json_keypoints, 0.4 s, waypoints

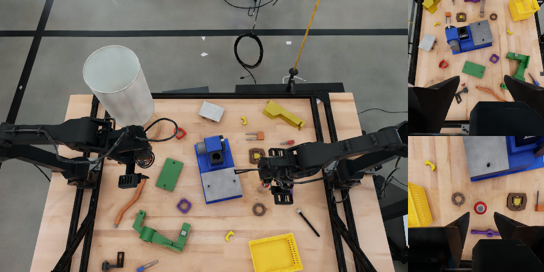R -27 -198 108, -2 22 -98, 100 3 -1, 44. L -2 201 223, 0 -45 -89, -100 2 -1, 80. Camera -271 15 1049, 40 1 -92, 1 -100 -1
{"right": {"points": [-24.7, -224.5, 224.6, -58.7, -199.1, 107.9, 5.3, -197.2, 107.2]}, "left": {"points": [-1.6, 255.0, 330.4, -51.4, 202.0, 222.7, 48.4, 200.2, 223.7]}}

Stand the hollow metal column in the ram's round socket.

{"right": {"points": [-27.4, -226.7, 209.2, -61.0, -199.2, 93.0, 1.6, -197.2, 92.3]}, "left": {"points": [-1.2, 263.8, 323.3, -51.4, 202.0, 220.5, 48.4, 200.3, 221.3]}}
